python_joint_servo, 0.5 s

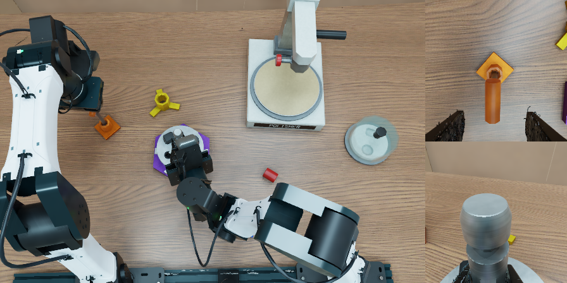R joints 64 117 45 58 42 12, 311 110 99, 92 33 -19, 33 -94 -2, 18. L joints 10 107 98 -71 3 16, 387 306 164, 18 -3 -98, -11 -99 1, 43. Camera 26 45 903, 33 -1 -94, -3 -100 1
right.servo_j([1.122, 2.047, 0.780, 1.004, 0.739, 0.203])
right.gripper.move(0.018)
left.servo_j([0.169, 1.866, 1.706, -1.233, 0.052, 0.272])
left.gripper.move(0.043)

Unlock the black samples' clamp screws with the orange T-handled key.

right.servo_j([1.127, 2.071, 0.783, 1.007, 0.743, 0.210])
right.gripper.move(0.000)
left.servo_j([0.170, 1.869, 1.706, -1.233, 0.051, 0.272])
left.gripper.move(0.044)
